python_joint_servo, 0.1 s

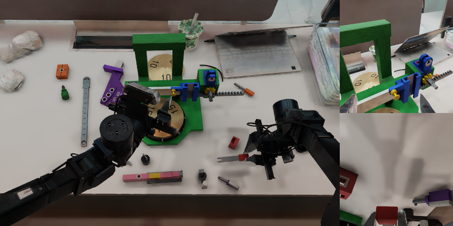R joints 5 106 73 -56 -24 85, 328 -205 65, -3 40 -91, -98 -18 -5, 19. L joints -41 80 51 21 -22 -3, 376 60 274, 93 -33 -18, -33 -94 3, 55. Camera 17 -5 862, 48 4 -88, 11 -99 1
right.servo_j([0.088, 1.852, 1.280, -0.971, -0.412, 1.476])
right.gripper.move(0.019)
left.servo_j([-0.710, 1.398, 0.888, 0.359, -0.376, -0.061])
left.gripper.move(0.055)

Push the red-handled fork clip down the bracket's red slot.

right.servo_j([0.115, 1.746, 1.413, -1.075, -0.387, 1.378])
right.gripper.move(0.004)
left.gripper.move(0.054)
